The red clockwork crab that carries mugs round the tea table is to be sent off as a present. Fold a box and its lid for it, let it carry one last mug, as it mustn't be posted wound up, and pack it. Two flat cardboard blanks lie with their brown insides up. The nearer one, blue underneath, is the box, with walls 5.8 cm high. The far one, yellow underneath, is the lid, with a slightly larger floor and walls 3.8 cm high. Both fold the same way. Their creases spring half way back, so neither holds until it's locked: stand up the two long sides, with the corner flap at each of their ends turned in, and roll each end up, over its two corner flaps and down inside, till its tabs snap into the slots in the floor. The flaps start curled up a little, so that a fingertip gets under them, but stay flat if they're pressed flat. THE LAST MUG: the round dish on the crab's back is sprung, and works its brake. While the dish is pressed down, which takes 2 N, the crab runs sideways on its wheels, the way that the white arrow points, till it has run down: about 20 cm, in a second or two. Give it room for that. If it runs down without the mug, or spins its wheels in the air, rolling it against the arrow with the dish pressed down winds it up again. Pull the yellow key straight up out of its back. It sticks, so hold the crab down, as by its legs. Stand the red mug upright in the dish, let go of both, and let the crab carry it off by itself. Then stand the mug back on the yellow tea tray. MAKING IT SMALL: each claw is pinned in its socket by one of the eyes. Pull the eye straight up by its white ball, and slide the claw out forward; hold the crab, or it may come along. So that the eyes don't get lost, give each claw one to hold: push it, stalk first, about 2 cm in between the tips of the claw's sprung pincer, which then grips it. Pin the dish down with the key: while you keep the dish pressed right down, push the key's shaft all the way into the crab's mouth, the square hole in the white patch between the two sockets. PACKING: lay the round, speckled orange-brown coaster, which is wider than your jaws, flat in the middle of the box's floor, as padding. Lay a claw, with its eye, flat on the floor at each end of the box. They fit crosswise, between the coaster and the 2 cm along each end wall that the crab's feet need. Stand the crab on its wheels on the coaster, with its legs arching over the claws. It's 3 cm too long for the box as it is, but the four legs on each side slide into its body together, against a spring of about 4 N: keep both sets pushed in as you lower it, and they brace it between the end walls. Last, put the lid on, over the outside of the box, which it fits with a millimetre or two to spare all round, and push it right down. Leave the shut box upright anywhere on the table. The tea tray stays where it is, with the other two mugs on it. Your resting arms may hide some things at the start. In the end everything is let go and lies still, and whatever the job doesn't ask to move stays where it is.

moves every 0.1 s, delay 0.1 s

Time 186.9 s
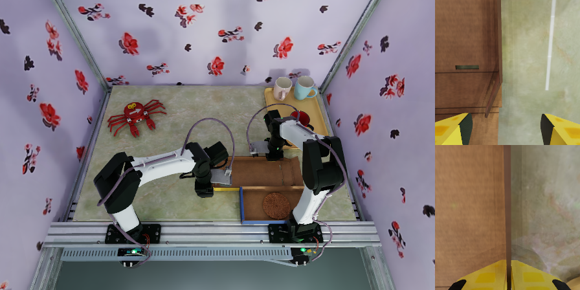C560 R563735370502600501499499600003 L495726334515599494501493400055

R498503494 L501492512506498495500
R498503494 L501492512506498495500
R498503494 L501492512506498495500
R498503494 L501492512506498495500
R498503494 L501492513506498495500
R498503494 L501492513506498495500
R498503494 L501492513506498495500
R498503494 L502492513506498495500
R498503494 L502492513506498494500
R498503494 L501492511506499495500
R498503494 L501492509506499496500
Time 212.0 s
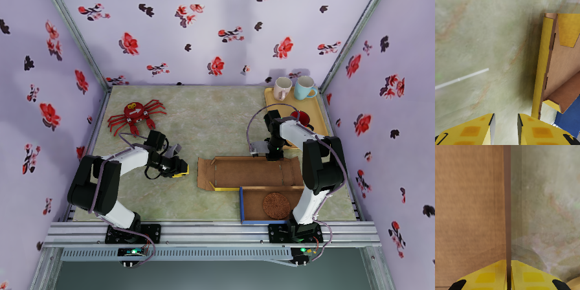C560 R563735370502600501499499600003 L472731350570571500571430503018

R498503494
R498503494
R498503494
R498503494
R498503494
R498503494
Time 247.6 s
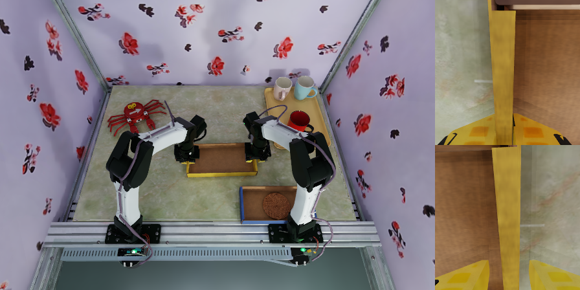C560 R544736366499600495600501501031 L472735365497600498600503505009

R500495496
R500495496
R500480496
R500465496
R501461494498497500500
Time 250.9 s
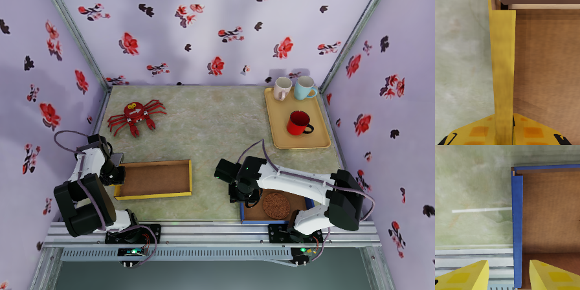C560 R526719317499600499600501498032 L403730336500600498599501510009

R510499494499497499500 L463492477502508500493
R510499494499497499500 L464492480502508500493
R510499494499496499500 L475492488502508500493
R510499494499496499500 L477494492502507500493
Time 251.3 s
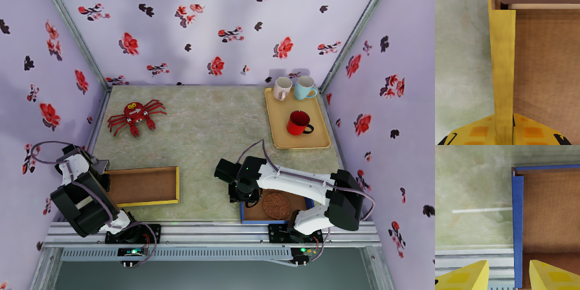C560 R525719317499600499600501498032 L391731328501600497600500509009

R510499494499496499500 L477494496503506501493
R510499494499496499500 L475494496504504502493
R510500494499496499500 L477494497504503502493
R509499494499497499500 L480492499504503502493
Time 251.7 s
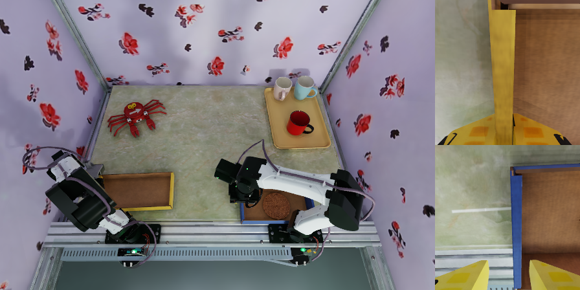C560 R526719317499600499600501498032 L386733325502600496600498506009

R507497495499497500500 L485493501504503502493
R505498496499497500500 L489495502504503502493
R506498496499497499500 L493497502504502502493
R506498496499497499500 L495499501503501501493
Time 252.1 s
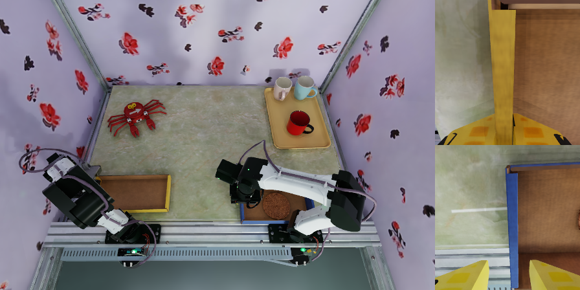C560 R527719316499600499600501498032 L383734325501600497600499504009

R505498496499497499500 L497501499
R505498496499497499500 L498501498
R506498496499497499500 L499499498
R506498496499497499500 L500498497
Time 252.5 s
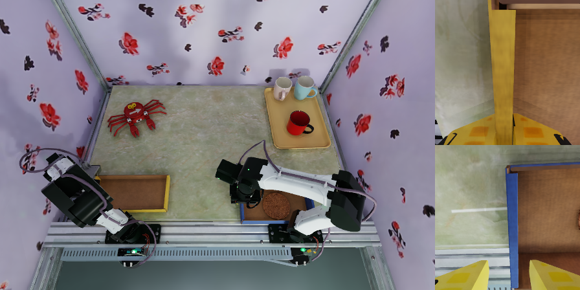C560 R527719316499600499600501498032 L382735326500600498600500503009

R505498496499497499500 L500498497502500500525
R505498496499497499500 L500498497502500500525
R505498496499497499500 L500498497502500500519
R506498496499497499500 L501497497
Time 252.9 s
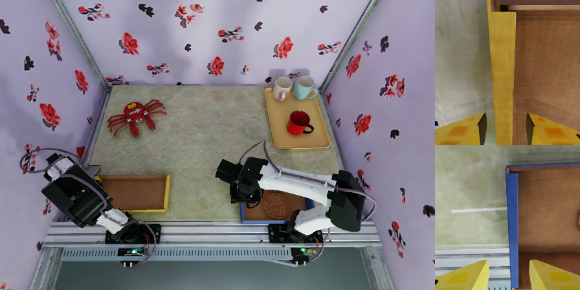C560 R527719316499600499600501498032 L381736326499600498600501503032

R505498496499497499500 L502497496
R505498496499497499500 L502497496
R505498496 L502497495
R506498496 L502496495
R505498496 L503496495
R505498496 L503496496
R506498496 L503496495
R505498496 L503496495
R505498496 L503496496
R506498496 L502496496
R506498496 L502496496
R505498496 L502496496
R505499496 L502496496
R505499496 L502496496
R505499496 L503496496
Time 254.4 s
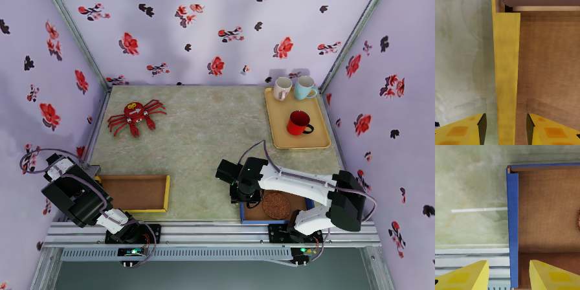C560 R527719316499600499600501499032 L381736326499600499600501503032

R505498496 L504496497
R506498496 L504496498
R505499496 L504496499
R505499496 L504496499
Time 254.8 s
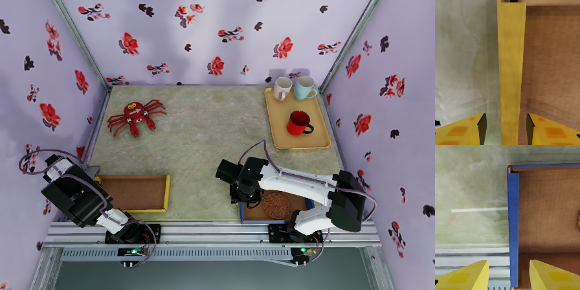C560 R526719316499600499600501499032 L380736326499600499600501503032

R506499496 L504496499
R506499496 L504496499
R506499496 L504481499
R506499496 L504466499
R506500496 L503461500
R505500497 L499453505
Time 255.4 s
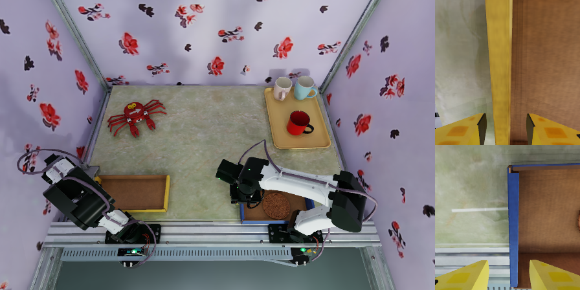C560 R527719316498600499600502500032 L382732325500600498600500503032

R504500497 L501452504
R503500497 L503456503
R503500498 L508464516502497499500
R503500498 L513472528504495499500
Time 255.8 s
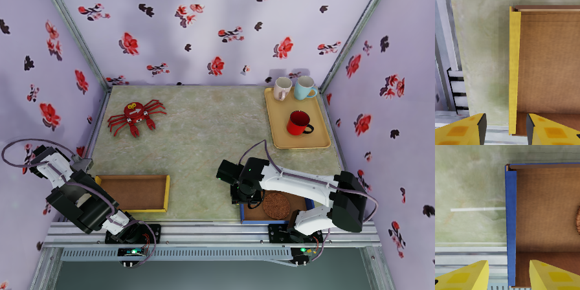C560 R527719316499600499600501500032 L380720326498600499600502503032

R503500498 L514478535505494499500
R503500498 L514483542507492500506
R503500498 L512488545507490500506
R503500498 L511491547507490500500
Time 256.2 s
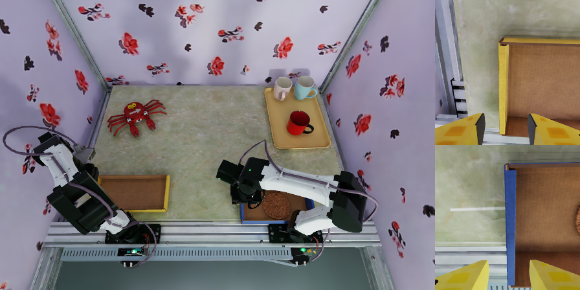C560 R527719316499600499600501501032 L384714335497600504600503505036

R502500499 L509492551508489501500
L507491554510488502500
L506491556511489503500
L505491558512489503507
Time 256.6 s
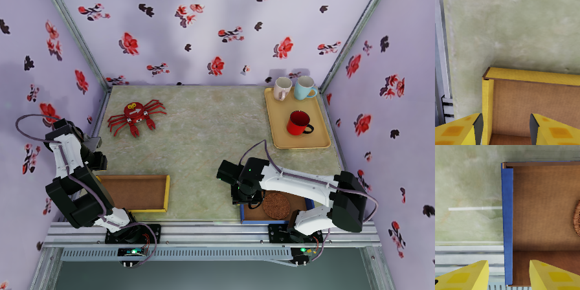C560 R528719315500600498600500501032 L389713347497600507599502512037

L505491560512488503507
L505491559512489503500
L505490561513489504500
L505490561513489504500
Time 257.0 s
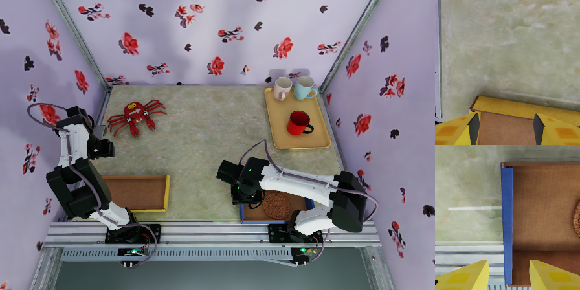C560 R528719315500600498600500501032 L393712360496599512598502519044

L504490560513489504500
L503490561512489505507
L503490561512489505507
L503490561512489506500
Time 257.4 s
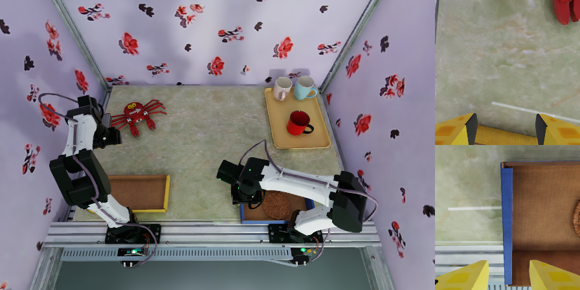C560 R528719315500600498600500501032 L396711374494598519597501526048

L503490561512489506500
L504489560513488506500
L503489560513489506500
L504489560513489506507
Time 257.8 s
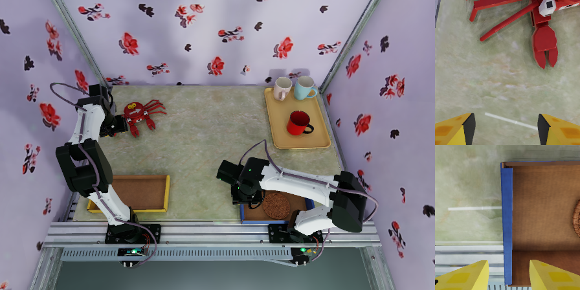C560 R528719315500600498600500501032 L400710389490596526594500533050

L504489561513489506507
L505490560512489506500
L506490560512489506500
L506490561513489506500
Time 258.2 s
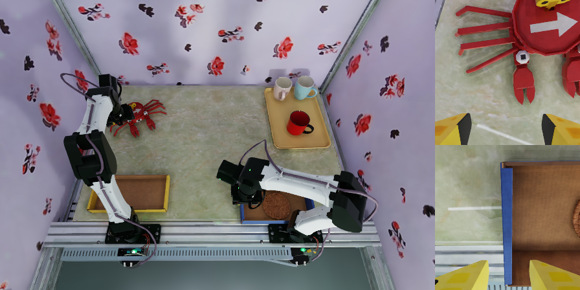C560 R528719315500600498600500501032 L403709402487594531592500539057

L506491558512489506500
L505498553511490506506
L503504546510491505506
L502509539508492505500
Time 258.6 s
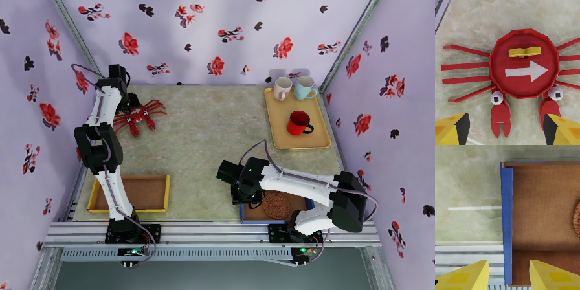C560 R528719315500600498600500501032 L405708416482591537589499545060

L500506534508493505500
L499505530509494505500
L498504526509496504500
L498505524508497504500
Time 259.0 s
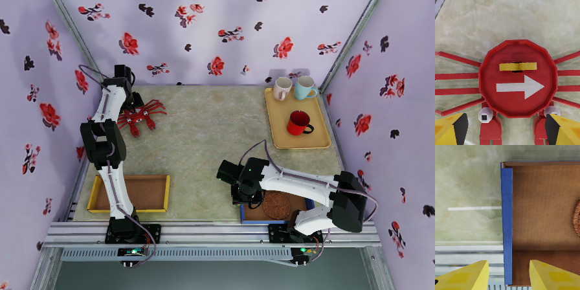C560 R528719315500600498600500501032 L406713420480591537587500549062

L498509521507497504500
L498513519505497504500
L498515517504497503500
L498517516504497503500
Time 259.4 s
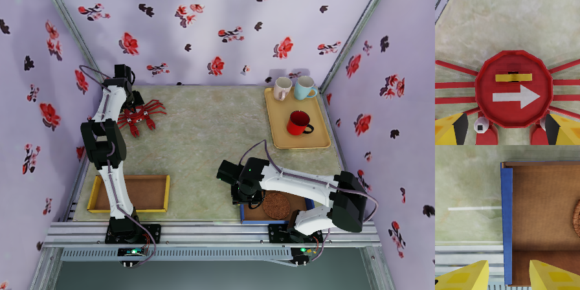C560 R528719315500600498600500501032 L405713423479589540587499549062

L498517515504497503500
L498514514504497503500
L498510514504497503500
L498508514504497503500
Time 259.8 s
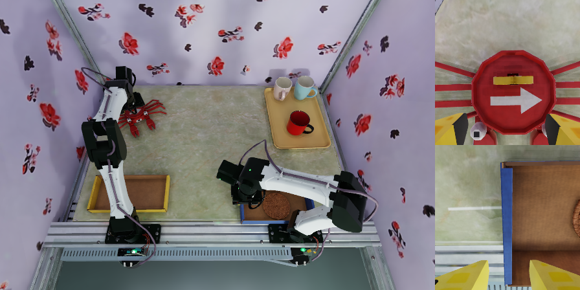C560 R528719315500600498600500501032 L405715423479589540587499549062

L498508513503497503500
L498508513503497503500
L498508513503497503500
L498506513504497503500
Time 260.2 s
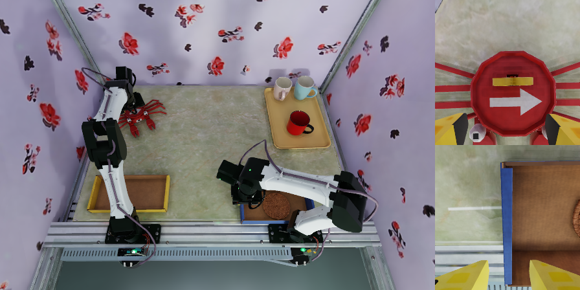C560 R528719315500600498600500501032 L405716423479589540587499549062

L498505513504497503500
L498505513504497503500
L498505513504497503500
L498505513504497503500
L498505513504497503500
L499504512503498503500
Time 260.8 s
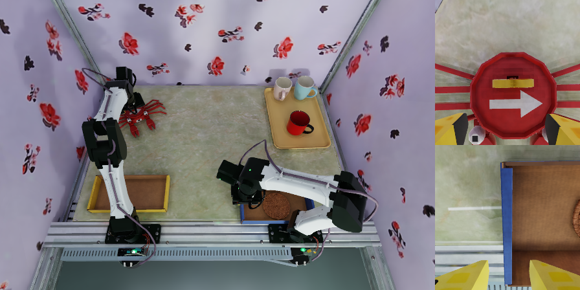C560 R528719315500600498600500501032 L405717424478589540587499550062

L501502509503499502500
L502497507503499502500
L502494506503500501500
L502494504
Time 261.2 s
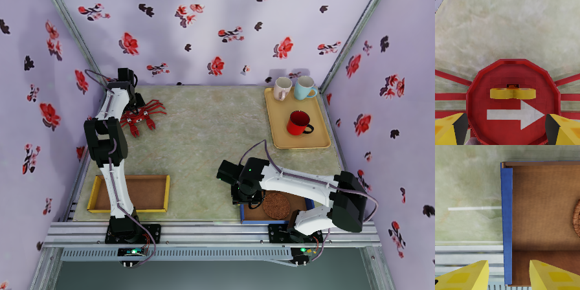C560 R528719315500600498600500501032 L404719425476588540586500551062

L502495503
L502495503
L502495503
L502495503
L502495503
L502495503
L502495503
L502495503
L502495503
L502495503
L502495503
L501495503
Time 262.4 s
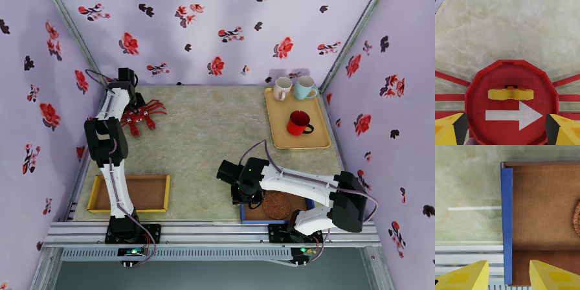C560 R528719315500600498600500501032 L405719426476588541586500551062

L500495502
L499495502
L499496502
L499497501
L499497501
L499497501
L499497501
R500507500 L497503504
R500514500 L496508508
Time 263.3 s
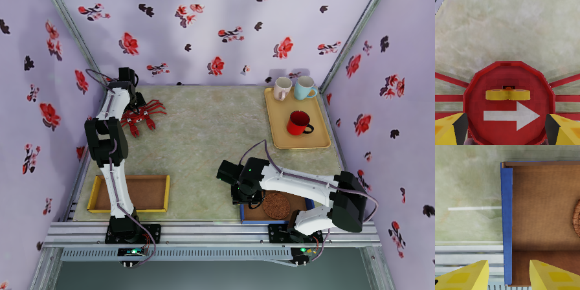C560 R528719315500600498600500501032 L405718426476588541586500551062

R498519501 L494512511
R493518504502500503500 L494515510
R488515506503500504500 L493515508
R487511506503500504500 L493509505
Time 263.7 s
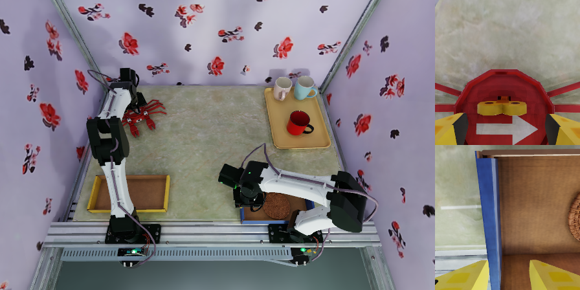C560 R531724314504600496600496501032 L405721429476588542586499551062

R488510506503500504500 L494504504
R489511506502500503500 L495501502
R490513505502500502500 L496500502
R490513506502501502500 L495500501
